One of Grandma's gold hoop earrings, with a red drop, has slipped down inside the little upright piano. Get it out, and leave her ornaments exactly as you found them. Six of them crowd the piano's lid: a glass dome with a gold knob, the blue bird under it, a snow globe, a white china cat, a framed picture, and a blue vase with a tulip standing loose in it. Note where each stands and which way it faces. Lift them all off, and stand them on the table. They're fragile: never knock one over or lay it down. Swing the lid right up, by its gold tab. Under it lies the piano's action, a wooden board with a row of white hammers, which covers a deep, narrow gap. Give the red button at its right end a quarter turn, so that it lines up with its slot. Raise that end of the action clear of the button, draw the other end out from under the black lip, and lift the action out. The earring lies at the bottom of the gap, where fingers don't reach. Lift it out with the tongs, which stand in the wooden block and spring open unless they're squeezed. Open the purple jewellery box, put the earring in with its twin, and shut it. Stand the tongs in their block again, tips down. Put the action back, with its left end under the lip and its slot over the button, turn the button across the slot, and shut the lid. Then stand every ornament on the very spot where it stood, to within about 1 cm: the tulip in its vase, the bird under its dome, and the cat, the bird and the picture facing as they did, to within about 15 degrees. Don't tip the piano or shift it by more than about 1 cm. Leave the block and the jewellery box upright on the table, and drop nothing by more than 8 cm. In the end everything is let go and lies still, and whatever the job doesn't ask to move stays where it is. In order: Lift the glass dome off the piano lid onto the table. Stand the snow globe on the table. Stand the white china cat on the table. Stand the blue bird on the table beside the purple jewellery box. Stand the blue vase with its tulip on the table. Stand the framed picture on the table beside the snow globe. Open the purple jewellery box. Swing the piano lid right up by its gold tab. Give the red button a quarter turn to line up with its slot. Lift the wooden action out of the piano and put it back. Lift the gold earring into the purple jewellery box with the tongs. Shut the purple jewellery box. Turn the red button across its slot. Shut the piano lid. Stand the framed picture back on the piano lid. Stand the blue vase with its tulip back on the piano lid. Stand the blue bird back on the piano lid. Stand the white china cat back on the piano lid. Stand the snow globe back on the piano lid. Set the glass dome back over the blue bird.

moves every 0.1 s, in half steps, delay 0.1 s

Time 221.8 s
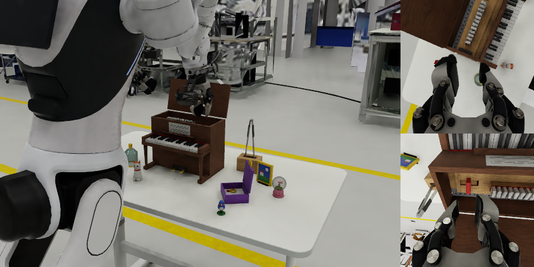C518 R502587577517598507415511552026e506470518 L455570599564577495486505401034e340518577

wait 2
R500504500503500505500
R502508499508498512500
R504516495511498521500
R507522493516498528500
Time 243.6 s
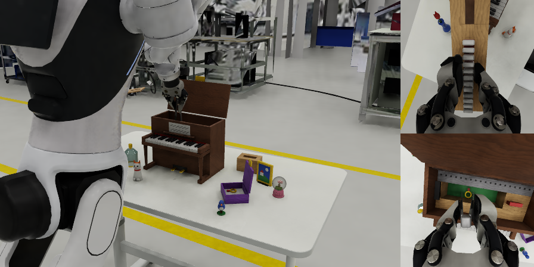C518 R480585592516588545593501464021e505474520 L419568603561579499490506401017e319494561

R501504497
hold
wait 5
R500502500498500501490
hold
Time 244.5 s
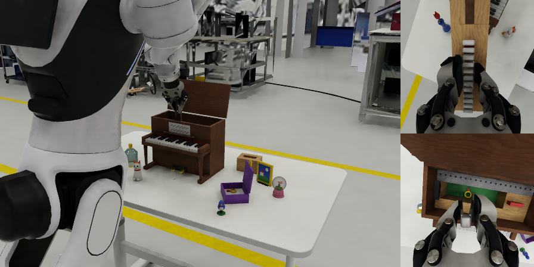C518 R480585591516588544594501465020e505474521 L419568603561579499490506401017e319494561

R499502498500500500481
R499502498499500498483
R500492500497500499483
R502484499498500501483
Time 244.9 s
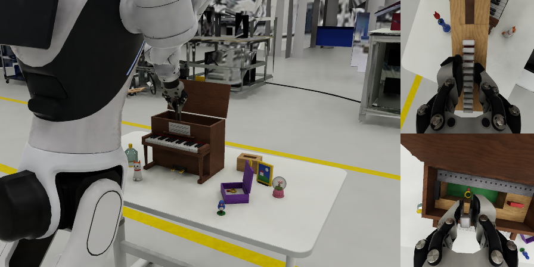C518 R480585591516588544594501465017e505473520 L419568603561579499490506401017e319494561

R502454503
R502428506
R500406507
R502398506
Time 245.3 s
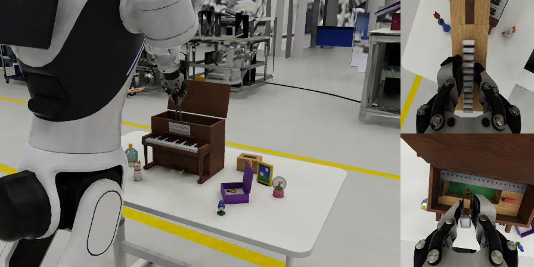C518 R480576591515589543594501465017e505467517 L419568603561579499490506401017e319494561

R502394506
R502392506
R500418507
R500440507
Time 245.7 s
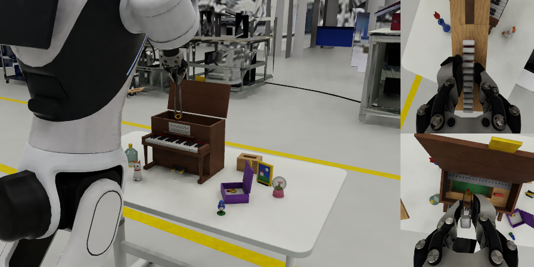C518 R480557591515589543594501465017e505456510 L419568603561579499490506401017e319494561

R502470503e482478488
R500484504e484486494
R504496502
hold
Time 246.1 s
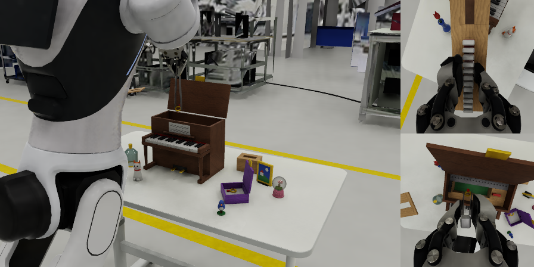C518 R480552592515589544594501465017e503452507 L419568603561579499490506401017e319494561

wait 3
R500476500 L509500499
R503456498 L517498496
R513438494502498499490 L532496491497504499490
R522432486 L543494489499508498490
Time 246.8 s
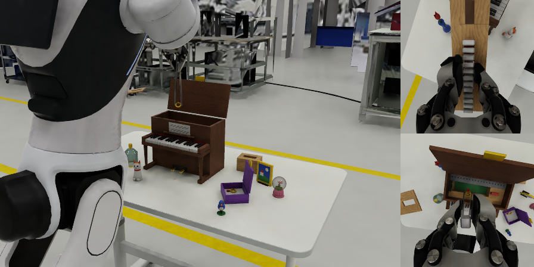C518 R480547591515589543594501465017e503449505 L421568603561579498490505401017e320495562

R524428482e500456448 L547494491500508500490
R515454490e492470465 L528496496
R526468478502498499490 L534496494501506497490
R541472460 L545498492502508499490
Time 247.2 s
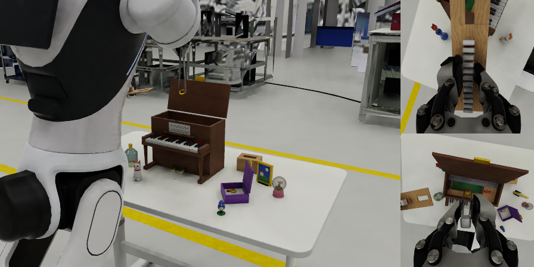C518 R484536588515589544594501467017e503443496 L428568601561579495486505401017e323499567

R547466455500498500490 L555498489500510500490
R547484451 L555496489499508498490
R548502445501498502490 L552498488499508498490
R550512441 L552498488500510500490
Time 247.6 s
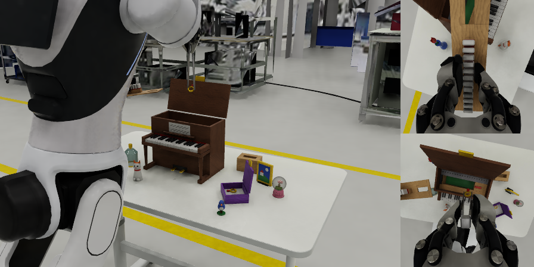C518 R493532579514589544595500469017e508439486 L437568599560579492480505402017e328504572

R533508462 L535498492502506499490
R528518463500498500490e535508470 L535498492501506497490
R533528455e545512466 L540502491500508500490
R537538443499498503490 L549504487500508500490
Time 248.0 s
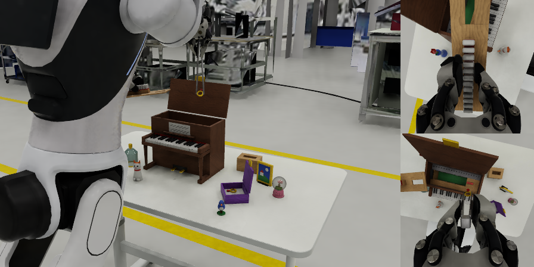C518 R500535571514588545596500471017e514439479 L445568597560579489476505403017e334507576

R524528460 L537502491
R524530463 L535502492500506500490
R528538458500498500490 L541504493500508500490
R532548446 L549504487500510500490e542530518
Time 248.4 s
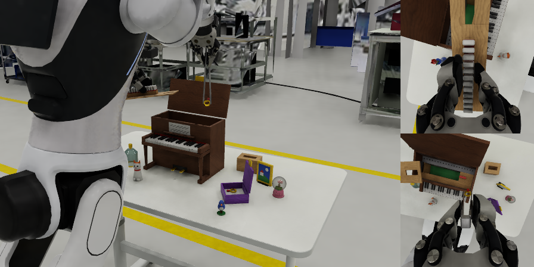C518 R506541562513588546596500472017e521441473 L453569596560579487472505404017e340511580

R521534463 L534504490500506500490e531524511
R519536464499498503490 L536504489499506498490
R523544459e535524477 L540508491500508500490
R526554448498498501490e538528478 L548508486500510500490
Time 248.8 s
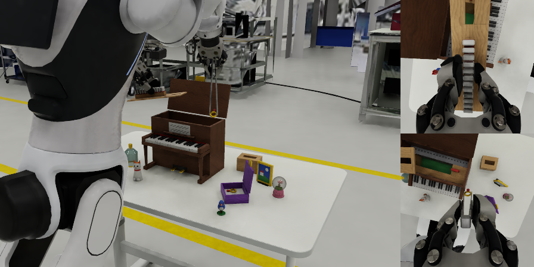C518 R511549555512588546597500474017e525443469 L460570594559579484467505406017e347515582

R517540463 L534504490500506500490
R515542464 L534506490500506500490
R520550461 L540508491500508500490
R520560449497498502490 L548510486500508500490
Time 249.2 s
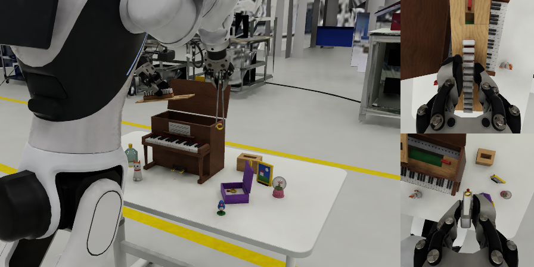C518 R516557547512588546597500475017e530447466 L467571592558579481462505407017e354518585

R512542464 L533506493
R513544465 L534506490500506500490
R517552463501498502490 L540510491500508500490
R516564451 L548512486500510500490
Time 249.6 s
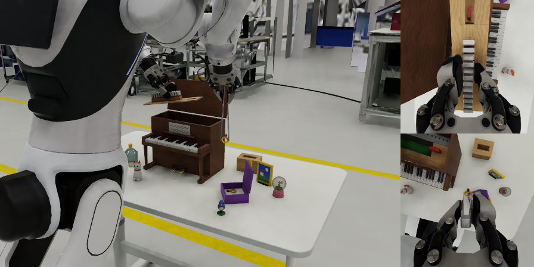C518 R519566541511588547597500477017e534451465 L475573591558579478459505409017e361520586

R512546464 L534508490500506500490
R510548465497498502490 L531508492500506500490
R512554464 L533512493500506500490
R517566453e530542502 L540512488500508500490
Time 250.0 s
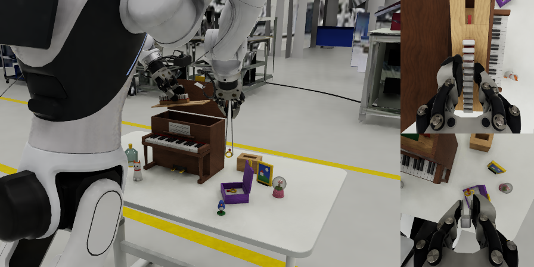C518 R522576534510588547598500479017e538455466 L482575589556579476454505411017e369522587

R512546466e523534499 L527508490
R509542473497500502490 L517506494
R509540480 L512508497
R508542476 L513508494500504500490
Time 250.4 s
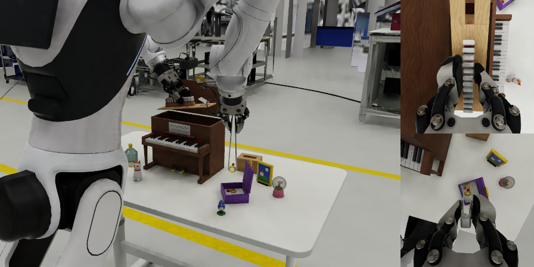C518 R525585528509588546598500480017e542461467 L486577588555579474452505412017e374523587

R506536480 L511508495
R504528483501500502490 L509506496
R503522486 L507504496
R502516489 L507502496
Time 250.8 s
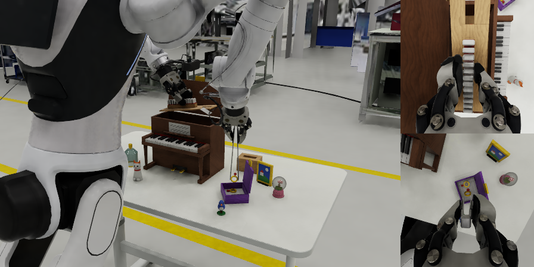C518 R526591525509588546598501481017e544466469 L488578588555579473451505413017e376524587

R502514492 L505504497
R501516494 L502506496
R501516494498500501490 L502506496e502490503
R501516494 L502506496e503488505
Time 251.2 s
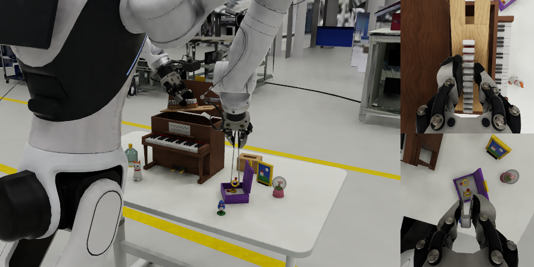C518 R527594523508588546598501481017e545468469 L488579587555579473451505413017e377524587

R501512497
R499506498
hold
hold
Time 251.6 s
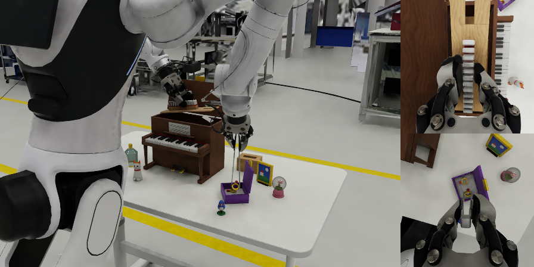C518 R527596523508589546598501481017e546469470 L489580587555579473450505413017e377523587

hold
R497508502 L502512499500502500490
R495514503502498499490 L502526499
R497526502 L501546497
R498534501 L501560494
R500532500 L500554493
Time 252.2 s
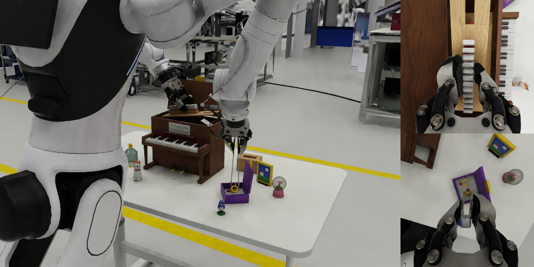C518 R526599523508588547598500482017e547473472 L489586588555579473450506414017e378524587

R500526500 L500544493
R499516498 L501528494
R499508498 L500520493
R500504500498500501514 L498508494e500492504
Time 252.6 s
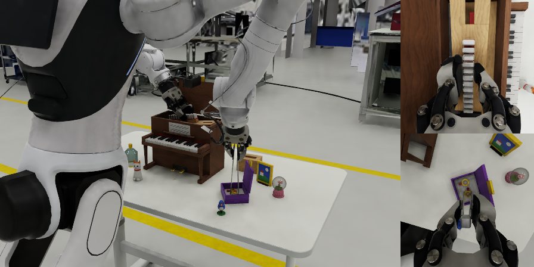C518 R526604523508588546598501482017e548477474 L489593588555579473450505414017e379527585

R501504502 L498504497e499488506
R500502500500500500496 L492500505
R499502498500500500489 L485500507
R499500498500500500493 L485500507
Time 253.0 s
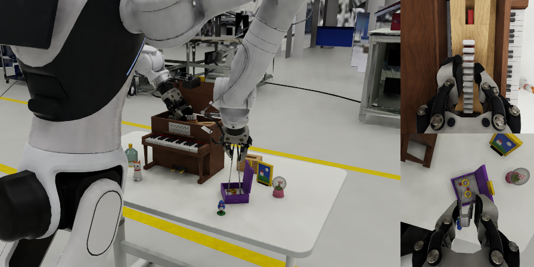C518 R526604524508588546598501482022e548477474 L488594588555579473450505414017e379526586

L489500505
L494502502501502502490
L497506499503502505490
L502510496507500510490e516484506
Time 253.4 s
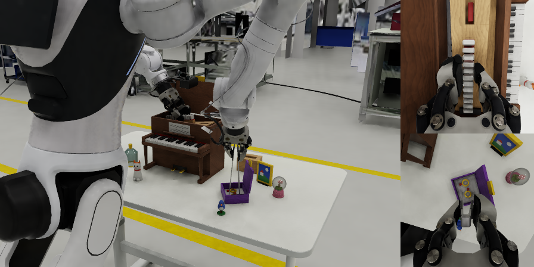C518 R526604524508588546598501482020e548477474 L486594589554580473450505414017e378525586

L504514495509500513490e524482508
L503514493509502513490
L504512495509502513490
L504510495508502512490
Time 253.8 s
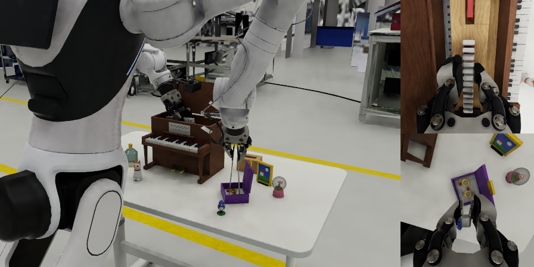C518 R526604523508588546598501482020e548477474 L486597589547585478450505414017e381523587

L505510497505502508490
L503506498
hold
hold
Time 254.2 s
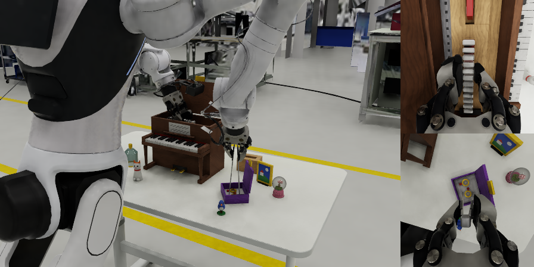C518 R526604523508588546598501482020e548477474 L487598589543588480449505414017e384523587

hold
R502496499
R502490499 L501500497
R501476502
R500464504
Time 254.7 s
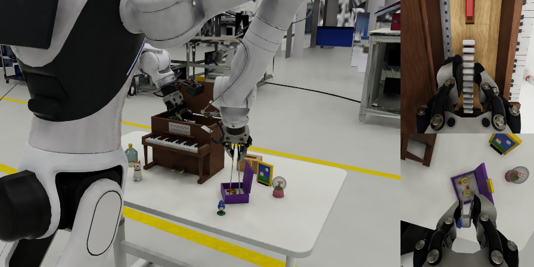C518 R526603523508589546598501482020e547476473 L487598589543588480449505414017e385523587

R498458511 L501498497501500502517
R496456519 L499498498501500502517
R489454538502504499500 L499498498500500500515
R484450556502506499500
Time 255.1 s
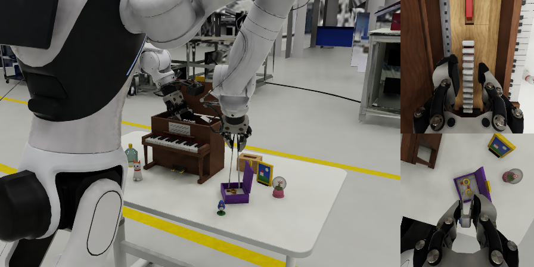C518 R526596524508589545598501480020e545470471 L487598588542589480449505414031e385522587

R484464549
R489468553504502500500 L497494502
R490468559502506499500 L493488504
R491466563 L493486504
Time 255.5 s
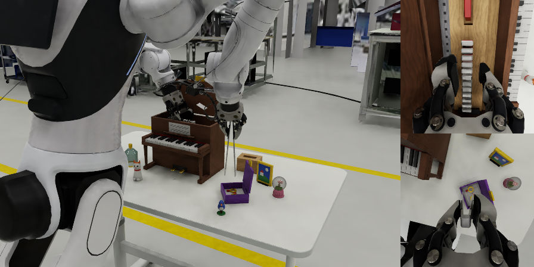C518 R523589533510589544597501476020e544467473 L486597588542588480449505414033e384522587

R493470566503502501500 L487472509502500499500
R501470571503506501500 L482458512502502496500
R503472567503506498500 L484458515
R506478565502504499500 L484448515506500491500
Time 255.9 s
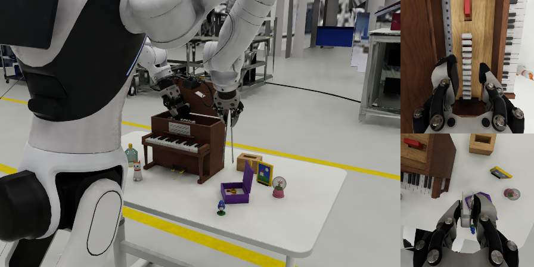C518 R523583545512589545596501472020e542465477 L483592589543588480448506415033e380520589

R511482569500504500500 L484434515509502485500
R516482568502504499500e496510524 L486434519508502483500
R520488564503504498500e500516522 L494434520510502482500
R526494562503506501500 L501430521511504481500
